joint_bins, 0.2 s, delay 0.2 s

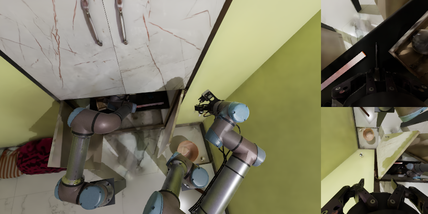R joints 46 -126 110 -95 -70 -41, 380 -366 613, 49 1 -87, -2 100 0, 87. L joints 67 -30 80 -150 -92 13, 749 133 20, 14 -10 -98, 57 82 -1, 33. Camera 75 6 1399, 38 -14 -92, -16 -98 9

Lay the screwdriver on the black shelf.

128 128 128 128 128 128 255 128 125 129 130 128 128 212
